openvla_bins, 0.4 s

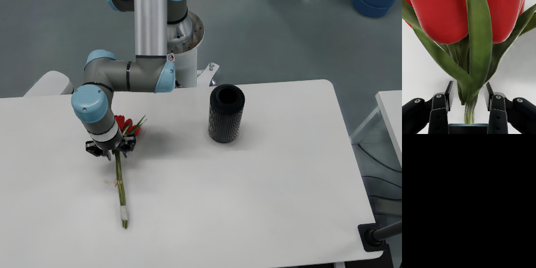R -252 62 1017, -2 45 90, 98 -15 9, 45. Camera 985, 2 -45 -89

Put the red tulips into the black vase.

128 128 128 127 128 128 1
